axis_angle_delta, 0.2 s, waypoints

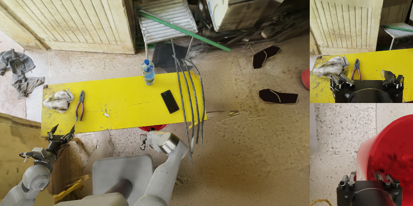R 379 -259 -255, 23 1 -97, 97 0 23, 44. L 419 201 233, 81 -13 -57, -15 -99 1, 88. Camera 235 -262 1199, 25 -3 -97, -11 -99 0

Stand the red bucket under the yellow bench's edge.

right position: 0.7 -0.3 -1.3; rotation: -0.57 -0.10 -0.81 0.7; gripper: 3.6
